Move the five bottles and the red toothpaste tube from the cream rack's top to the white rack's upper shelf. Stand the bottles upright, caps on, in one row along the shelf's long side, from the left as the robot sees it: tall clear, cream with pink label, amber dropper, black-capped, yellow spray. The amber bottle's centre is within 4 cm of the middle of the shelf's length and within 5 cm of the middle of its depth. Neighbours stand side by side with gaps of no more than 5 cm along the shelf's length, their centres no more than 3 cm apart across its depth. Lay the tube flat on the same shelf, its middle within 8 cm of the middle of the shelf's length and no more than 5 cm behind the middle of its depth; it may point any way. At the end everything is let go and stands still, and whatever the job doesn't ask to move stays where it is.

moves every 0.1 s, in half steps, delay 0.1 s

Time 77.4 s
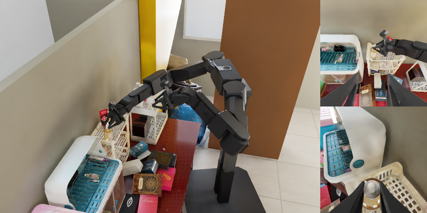C534 R422759577442543431423500564024e498723669 L488707560412543522524500597046e584708499

R525440533
R526436555
R527438549494496503490
R538442542494496503490
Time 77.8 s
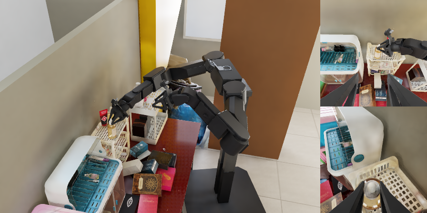C534 R426756584442545432424499565024e497723680 L488707560412543522524500597046e584708499

R548444543494496503490
R560444544494492503490
R534456538496494504490
R532462542496496504490
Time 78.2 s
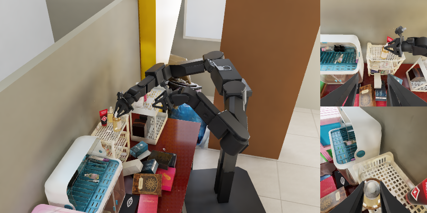C534 R432751592442545432424499565024e496723693 L488707560412543522524500597046e584708499

R539462550
R552460560494496503490
R531464546494498503490
R534468542
